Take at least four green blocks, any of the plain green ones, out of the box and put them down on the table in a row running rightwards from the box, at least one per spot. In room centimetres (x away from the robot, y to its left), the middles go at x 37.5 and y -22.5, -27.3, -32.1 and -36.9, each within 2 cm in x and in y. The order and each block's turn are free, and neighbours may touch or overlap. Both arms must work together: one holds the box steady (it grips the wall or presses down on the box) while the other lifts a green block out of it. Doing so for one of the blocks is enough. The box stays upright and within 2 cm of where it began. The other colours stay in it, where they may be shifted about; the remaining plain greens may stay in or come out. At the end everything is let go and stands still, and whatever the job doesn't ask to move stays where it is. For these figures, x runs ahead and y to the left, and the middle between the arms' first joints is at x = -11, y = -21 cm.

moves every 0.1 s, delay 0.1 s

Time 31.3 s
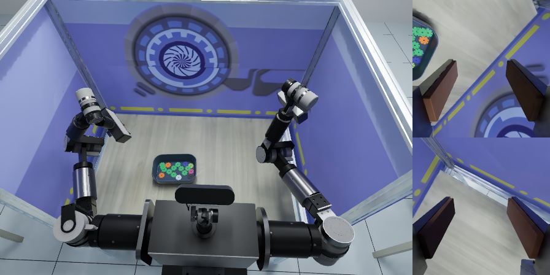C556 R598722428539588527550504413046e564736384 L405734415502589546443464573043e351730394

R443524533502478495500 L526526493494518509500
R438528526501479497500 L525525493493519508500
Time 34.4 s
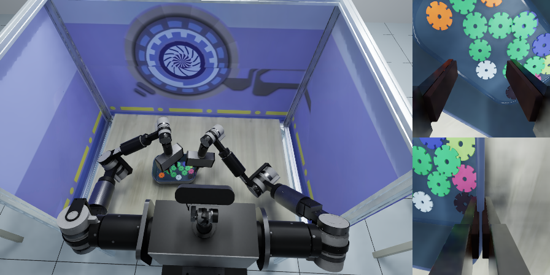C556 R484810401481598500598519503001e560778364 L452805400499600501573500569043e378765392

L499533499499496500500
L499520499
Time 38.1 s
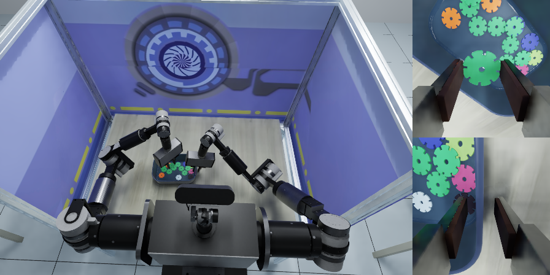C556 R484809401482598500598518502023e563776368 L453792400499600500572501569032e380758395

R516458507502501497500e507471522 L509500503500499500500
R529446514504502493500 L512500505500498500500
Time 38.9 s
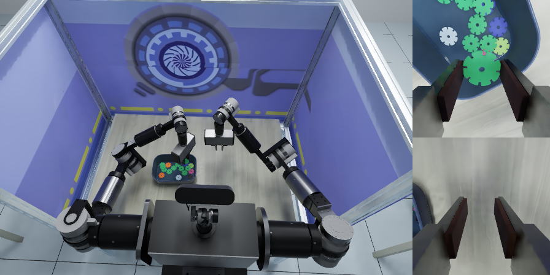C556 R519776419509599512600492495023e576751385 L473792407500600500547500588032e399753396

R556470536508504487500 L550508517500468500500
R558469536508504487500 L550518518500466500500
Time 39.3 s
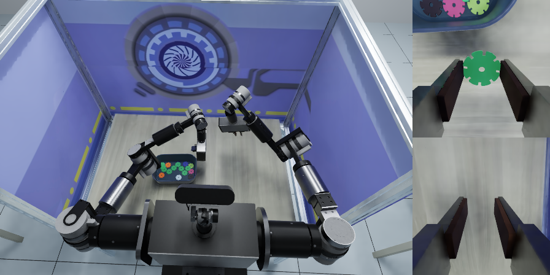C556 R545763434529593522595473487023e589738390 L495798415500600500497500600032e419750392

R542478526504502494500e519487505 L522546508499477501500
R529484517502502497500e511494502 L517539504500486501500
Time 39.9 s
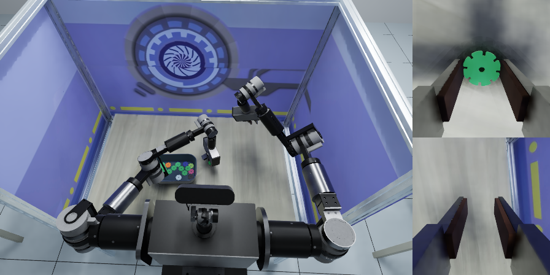C556 R561754443538589526592466482023e597732392 L505819418500600499465500594032e429755386

Le498495503
hold
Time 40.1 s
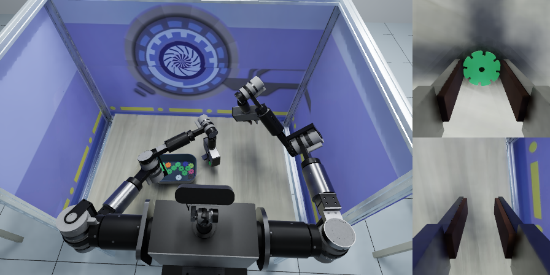C556 R561754443538589526592466482023e597732392 L505820418500600499465501594032e429754387

hold
hold
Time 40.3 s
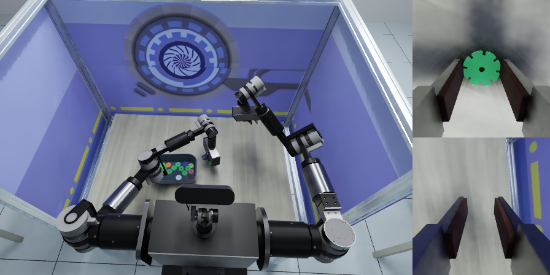C556 R561754444538589526592466482023e597732392 L505819418500600499465500594032e429754387

hold
hold
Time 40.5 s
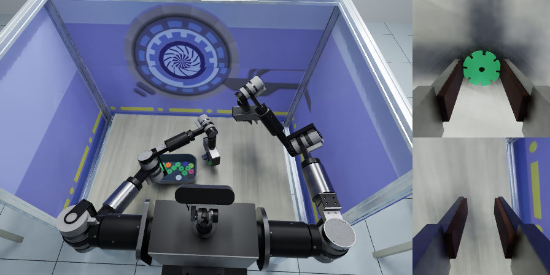C556 R562754444538589526592466482023e597732392 L505819418500600499465500594032e429754387

L500500500500500500514
L500500500500501500510
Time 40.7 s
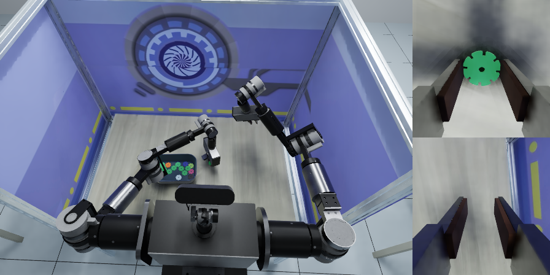C556 R562754444538589526592466482023e597732392 L505819418500600499465500594036e429754387

L495490499
L489481498
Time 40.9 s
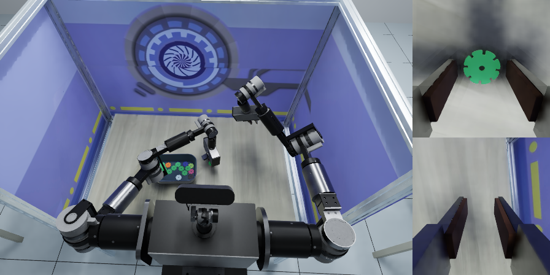C556 R562754444538589526592466482023e597732392 L505819418500600499466500594042e428753387

L477464497500502500500
L466450496500504500500e462475519
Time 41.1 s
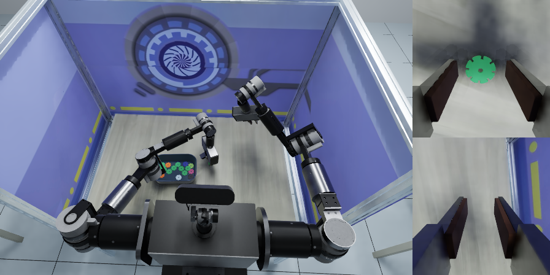C556 R561754444538589526592466482023e597732392 L501813417499600499467501594042e424751390

L452461496501506500500e448482519
L440474495501508500500
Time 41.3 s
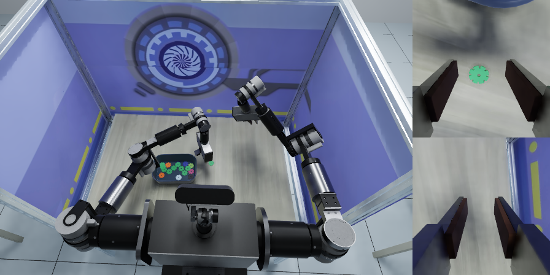C556 R561754444538589526592466482023e597732392 L493803416499600499470501596042e415747394

L434487492500509499500
L431498492500509500500
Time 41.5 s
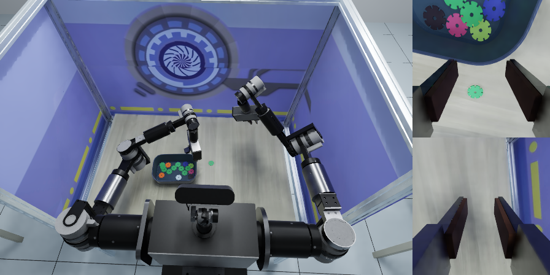C556 R561754444538589526592466482023e597732392 L479798415500600500477500597042e402747397

L431505492500508500500
L432509491500507500500
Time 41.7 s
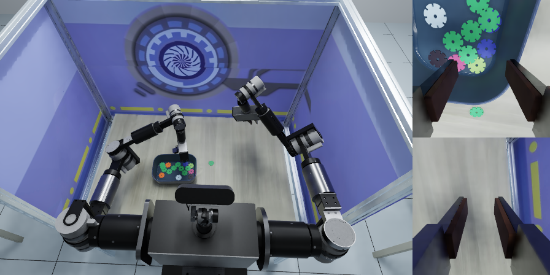C556 R561754444538589526592466482023e597732392 L464798414500600500484500599042e388750397

L439525492500506500500
L447539493500506500500
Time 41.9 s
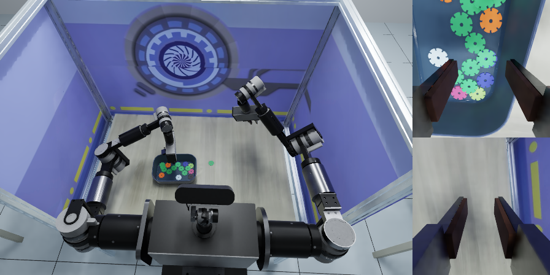C556 R561754444538589526592466482023e597732392 L450801413500600500489500599042e374755395

L464534494499504500500
L478526496
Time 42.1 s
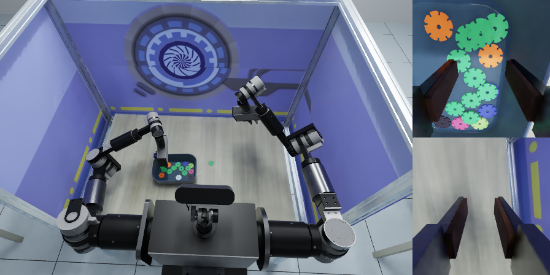C556 R561754444538589526592466482023e597732392 L440809412500600500493500600042e364760392

L490514498
L497504499
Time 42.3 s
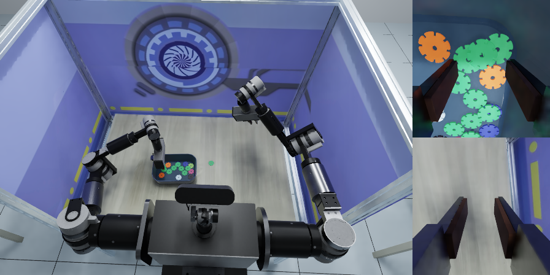C556 R561754444538589526592466482023e597732392 L436814411500600500493500600042e360763389

hold
hold
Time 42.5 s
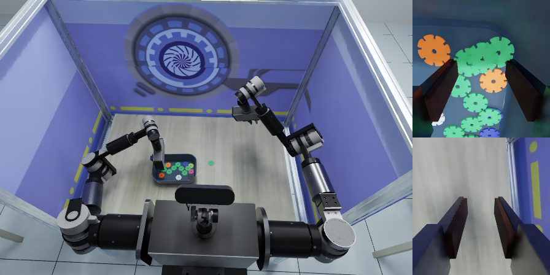C556 R561754444538589526592466482023e597732392 L436814411500600499493501600042e359763389

L500507500
L499515500
L499512500
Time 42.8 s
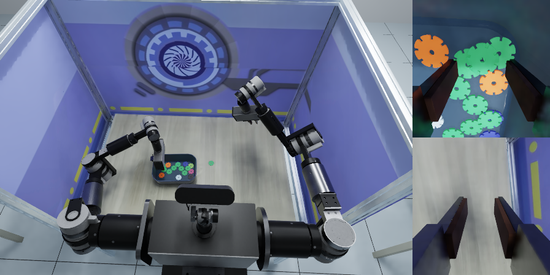C556 R561754444538589526592466482023e597732392 L436816411500600500493500600042e359764389

L499507500
L500503500
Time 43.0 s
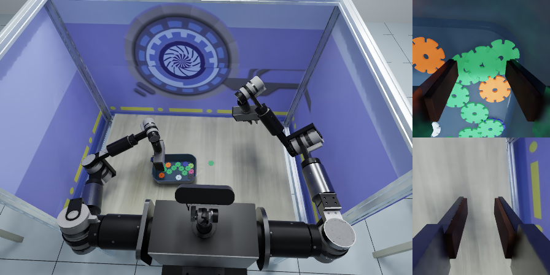C556 R561754444538589526592466482023e597732392 L436819411500600499493501600042e359765388

hold
hold
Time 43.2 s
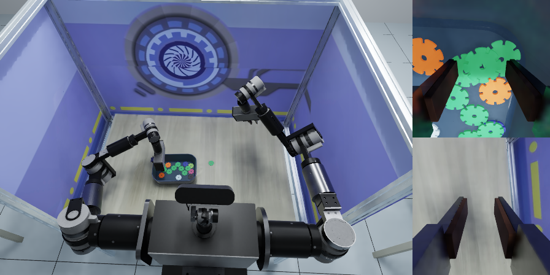C556 R561754444538589526592466482023e597732392 L436819411500600499493501600042e359765388

hold
L500501500500500500486
L500500500500501500486
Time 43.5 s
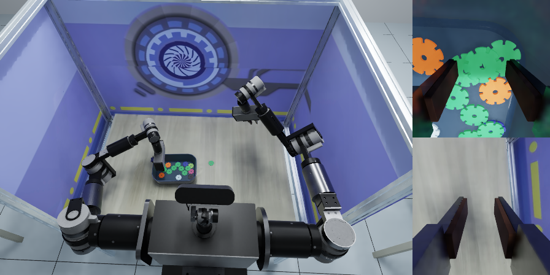C556 R561754444538589526592466482023e597732392 L436819411500600499493501600038e359765388

L500500500500501500494
hold
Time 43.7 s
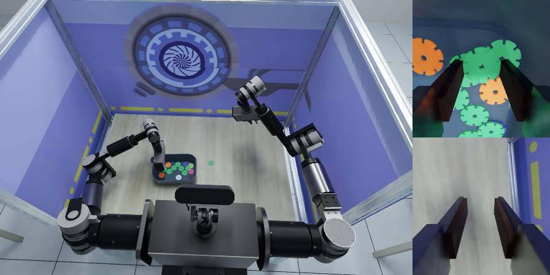C556 R561754444538589526592466482023e597732392 L436819411500600499494501600032e359765388

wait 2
L505492501500500500506
L510484501
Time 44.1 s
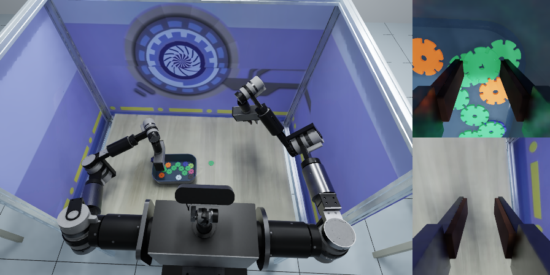C556 R561754444538589526592466482023e597732392 L436819411500600499494501600032e359765388

L522468503501498499500
L532456504501497499500
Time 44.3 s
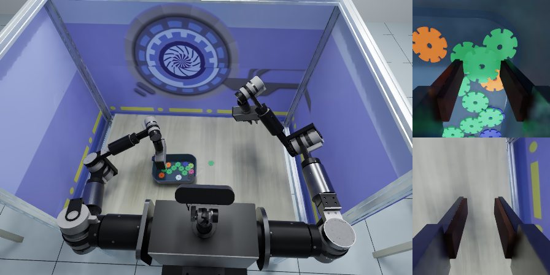C556 R561754444538589526592466482023e597732392 L439814411500600499493501600032e363762390

L545463506501497498500
L555474508502496497500
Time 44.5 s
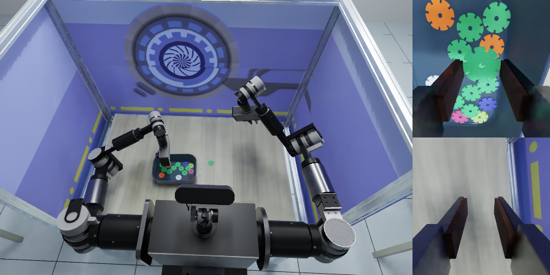C556 R561754444538589526592466482023e597732392 L447805412501600500490500600032e370758394

L562486507501495496500
L564496507501495496500
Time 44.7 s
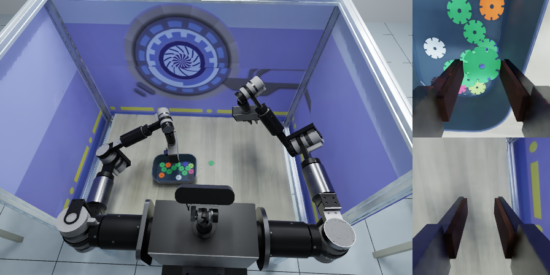C556 R561754444538589526592466482023e597732392 L460800414504600501487500599032e381754396

L562500506501495497500
L563500506501495497500
